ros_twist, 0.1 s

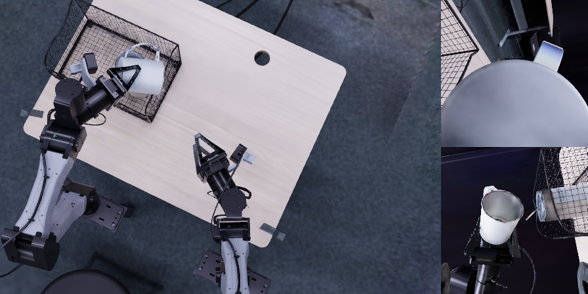R 269 -2 243, 56 83 -1, -11 6 -99, 98. L 341 217 290, 88 -33 -34, 23 -32 92, 81. Camera 108 -142 1496, 14 7 -99, 44 -90 0

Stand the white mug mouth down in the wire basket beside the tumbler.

right_twist: {linear: {x: -0.009, y: -0.016, z: 0.001}, angular: {x: 0.00, y: -0.01, z: 0.04}}
right_gripper: {position: 0.098}
left_twist: {linear: {x: 0.043, y: 0.112, z: 0.041}, angular: {x: 0.42, y: 0.02, z: 0.06}}
left_gripper: {position: 0.061}
